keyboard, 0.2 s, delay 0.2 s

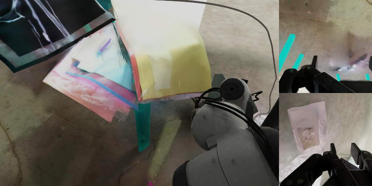R 433 718 704, 46 68 57, 29 -72 63, 32. L -500 472 569, 15 87 48, -95 -2 32, 87. Camera 870, 0 70 71, 100 0 0

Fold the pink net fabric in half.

R> a1 f20 s6 k6 q3 z12
